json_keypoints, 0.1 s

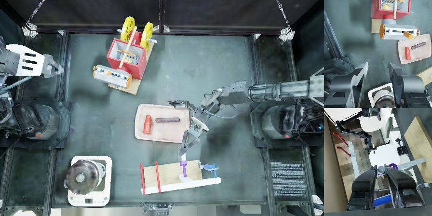R -114 -57 179, -77 61 -20, 5 -25 -97, 13. L 100 301 336, 12 -29 -95, -27 -93 25, 33. Camera -122 33 850, 22 -4 -97, -1 -100 4
{"right": {"points": [-21.7, -130.4, 203.3, -114.7, -53.3, 195.2, -113.1, -61.6, 163.7]}, "left": {"points": [85.3, 335.4, 450.2, 92.7, 276.1, 342.8, 107.0, 325.8, 329.6]}}

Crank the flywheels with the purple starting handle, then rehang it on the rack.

{"right": {"points": [-27.8, -131.8, 203.2, -120.7, -56.5, 189.2, -119.6, -61.5, 169.8]}, "left": {"points": [85.3, 335.3, 450.3, 92.6, 275.8, 342.9, 107.0, 326.0, 329.6]}}
